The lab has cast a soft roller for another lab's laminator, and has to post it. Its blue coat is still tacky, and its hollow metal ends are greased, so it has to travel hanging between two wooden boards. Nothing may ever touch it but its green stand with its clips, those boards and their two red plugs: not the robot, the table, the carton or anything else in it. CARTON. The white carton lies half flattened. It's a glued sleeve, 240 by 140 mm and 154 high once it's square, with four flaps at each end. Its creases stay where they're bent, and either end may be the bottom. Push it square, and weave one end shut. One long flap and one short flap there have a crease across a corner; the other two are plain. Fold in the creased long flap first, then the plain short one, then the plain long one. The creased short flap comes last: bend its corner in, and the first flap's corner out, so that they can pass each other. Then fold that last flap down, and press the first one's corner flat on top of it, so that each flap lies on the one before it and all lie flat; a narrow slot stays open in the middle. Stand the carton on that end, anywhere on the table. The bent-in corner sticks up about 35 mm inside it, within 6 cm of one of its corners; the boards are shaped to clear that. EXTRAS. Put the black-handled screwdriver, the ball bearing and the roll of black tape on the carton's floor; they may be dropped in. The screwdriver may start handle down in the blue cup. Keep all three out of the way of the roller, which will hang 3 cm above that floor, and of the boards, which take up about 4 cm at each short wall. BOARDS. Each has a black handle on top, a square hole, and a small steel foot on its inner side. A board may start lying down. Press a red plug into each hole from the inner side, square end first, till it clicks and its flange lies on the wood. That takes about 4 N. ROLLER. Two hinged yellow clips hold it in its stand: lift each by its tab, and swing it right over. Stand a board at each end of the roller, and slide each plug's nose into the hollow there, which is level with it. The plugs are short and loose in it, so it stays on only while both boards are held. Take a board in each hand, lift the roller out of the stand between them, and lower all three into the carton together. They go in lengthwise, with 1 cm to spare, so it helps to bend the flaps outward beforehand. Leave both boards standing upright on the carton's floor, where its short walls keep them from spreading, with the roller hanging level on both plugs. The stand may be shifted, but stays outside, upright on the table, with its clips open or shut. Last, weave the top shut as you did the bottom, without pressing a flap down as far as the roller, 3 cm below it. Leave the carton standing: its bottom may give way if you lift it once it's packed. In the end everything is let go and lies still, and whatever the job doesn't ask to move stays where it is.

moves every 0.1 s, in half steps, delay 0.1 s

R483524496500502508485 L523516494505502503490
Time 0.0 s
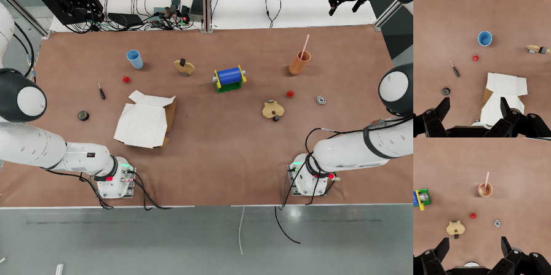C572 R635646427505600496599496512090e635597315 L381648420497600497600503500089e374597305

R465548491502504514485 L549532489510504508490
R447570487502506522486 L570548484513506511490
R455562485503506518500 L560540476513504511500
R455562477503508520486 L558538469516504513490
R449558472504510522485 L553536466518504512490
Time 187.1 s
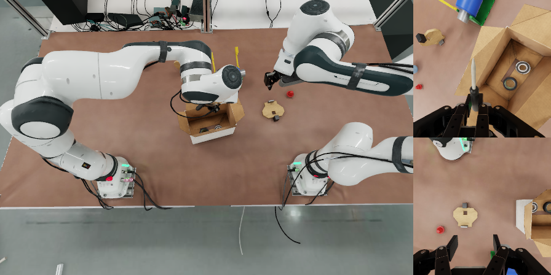C572 R577684368506600495403505476065e659598288 L495698355474593526566536434016e400603310

L495498497
L495498497
L496498499
L496498499
L496498499
L494524500509498496490
L492550502516494490490
L492580500518494489490
L487598499518494489490
L485578498513496493490
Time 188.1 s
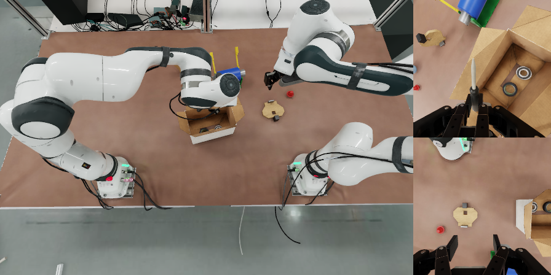C572 R577683368506600495403505476065e659598288 L495706355477592532569539439016e400603310

L489580499507498494490
L496582499
L500580500
L501592498
L501600498
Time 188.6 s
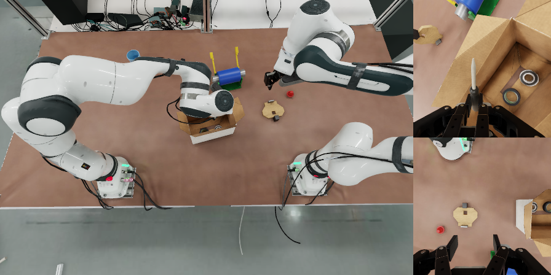C572 R577683368506600495403505476065e659598288 L494719356477591535571540442016e403605313

L501592498
L501596496
L503596495
L502586493
L502580493
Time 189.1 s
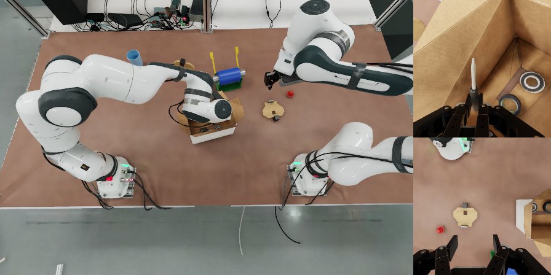C572 R577683368506600495403505476065e659598288 L494736356477591535570540442016e408611320

L500570492
L500558494
L501542496
L503534495
L503528495
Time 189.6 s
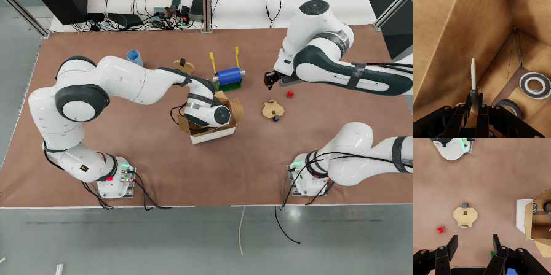C572 R577684368506600495403505476065e659598288 L493746356477591535570540441016e411615325

L505524495
L505524495
L505524495
L505526495
L505526497
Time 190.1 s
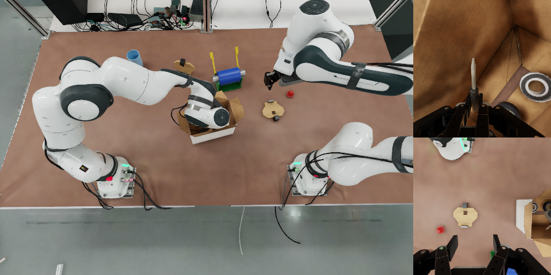C572 R577684368506600495403505476065e659598288 L493750356477591535570541441016e413617326

L505520497
L505514497
L507508496497502495514
L507504496499502494511
L505502497499502496511
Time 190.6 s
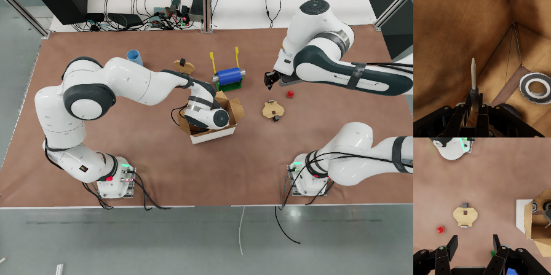C572 R577684368506600495403505476065e659598288 L493752356478591535570540441023e413618327

L501502498
L501502496
L501502496
L501502496
L499502496
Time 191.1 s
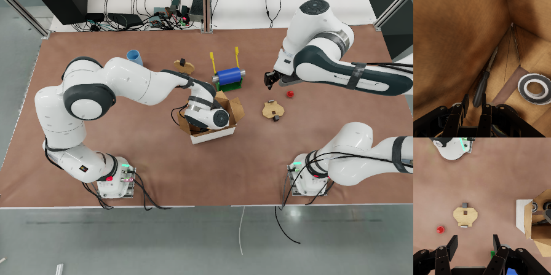C572 R577684368506600495403505476065e659598288 L494752356479591535570539441027e413618327

L497502497
L495502497
L495502497
L495502497
L495502497
L493502498
L493502498
L496502499
L496500501
L496500501
L496500501
L496500501
L496500501
L496500501
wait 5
L498458500
L498418500
L498372499
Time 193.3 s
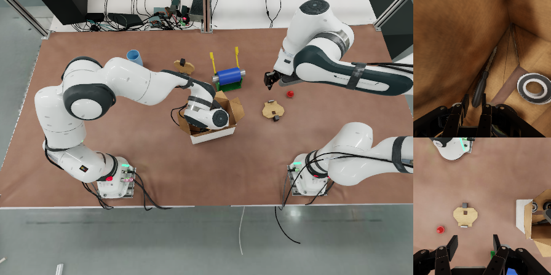C572 R577684368506600495403505476065e659598288 L494751356480592535571538441027e412616325

L493336496
L488318495
L483314492
L481320497502498500500
L480328503502494491500
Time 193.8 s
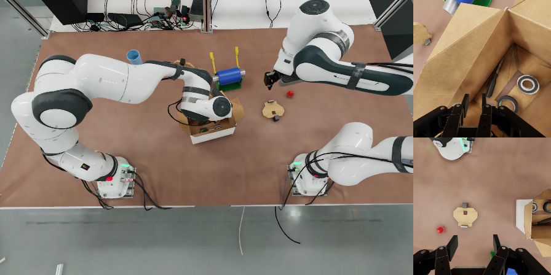C572 R577684368506600495403505476065e659598288 L495722357481591536573538442027e403606314

L470342528503490487509
L455354551504490484509
L446386563504490484513
L447416565504494484505
L450438562502494485500
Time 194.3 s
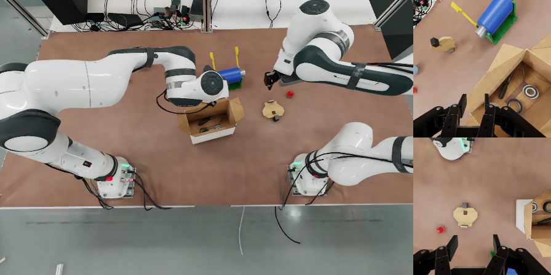C572 R577684368506600495403505476065e659598288 L490697368488591540581532451040e393598300

L463460541499498490500
L465468542499498490505
L467470548499498488505
L464468559500496485500
L469472547499498488500
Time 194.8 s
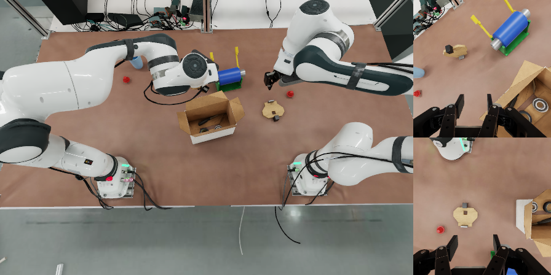C572 R577684368506600495403505476065e659598288 L483691380493590543585528455046e388596294

L466476552501498487500
L464482555501498487500
L461484564503496487500
L467486550501498489500
L468494552501498489509
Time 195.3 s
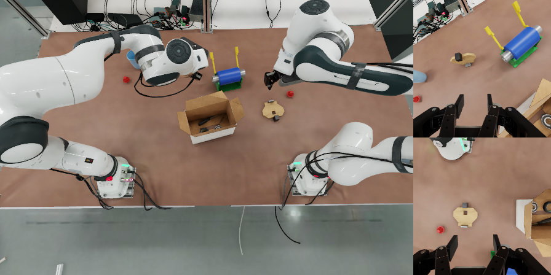C572 R577684368506600495403505476065e659598288 L476689393498589546589522460045e386596293

L469500556501498487509
L465506565503496487508
L470504553501498489500
L471516557501498489500
L476528560503498489500
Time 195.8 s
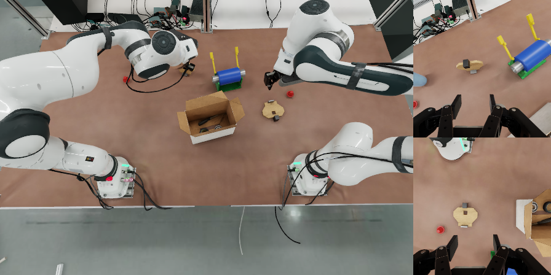C572 R577684368506600495403505476065e659598288 L469691404503588548593516465054e385596295

L476540568505498488500
L483538556501498489500
L488550557501496487500
L488558559501494487500
L487566563504492484500
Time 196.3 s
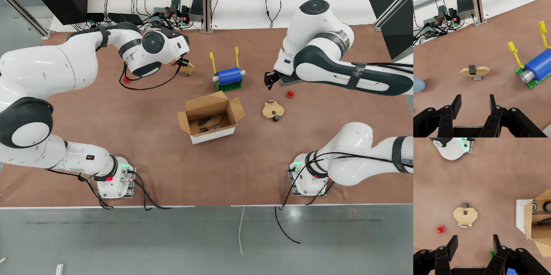C572 R577684368506600495403505476065e659598288 L463697415508585552594511468054e384597301

L493556551501494487500
L493558553501494487500
L494556555503494487500
L494552557503494487500
L496548555503494487500
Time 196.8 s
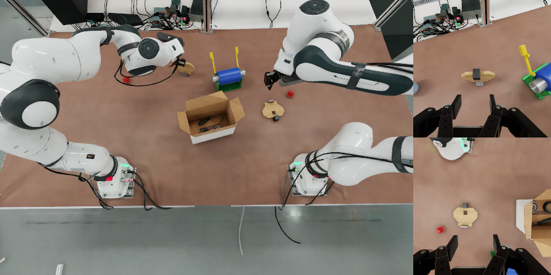C572 R577684368506600495403505476065e659598288 L458708423512583554596504472054e384599311

L503542553502496491500
L511534549500496494500
L518526545
L523520540
L522516538
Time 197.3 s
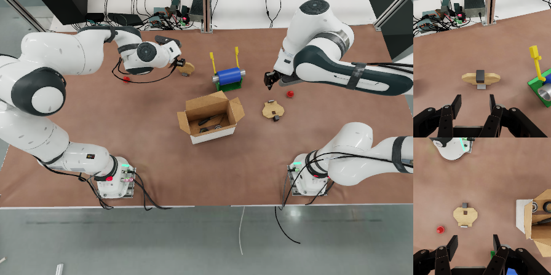C572 R577684368506600495403505476065e659598288 L456716427514583554597501474054e383602319

L521514534
L519514534
L519514534503500497500
L519512532
L518510528
